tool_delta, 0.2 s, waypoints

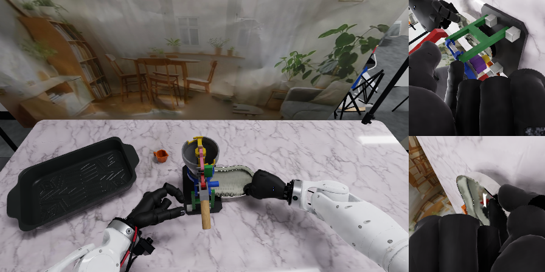R 171 680 386, -18 93 33, 86 31 -40, 2, tips -8 -141 181, 5 -150 183, -24 -135 99, -2 -129 88, 10 -129 84. L -57 570 272, 99 2 10, -10 36 93, 20, tips -12 142 196, 0 163 186, -23 135 90, -9 132 79, 7 126 76. Camera 705, 0 73 68, 100 -1 0

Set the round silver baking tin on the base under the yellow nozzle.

R496494501500500500498t499501500i500499501r500500500 L500500500500500500504i500500500
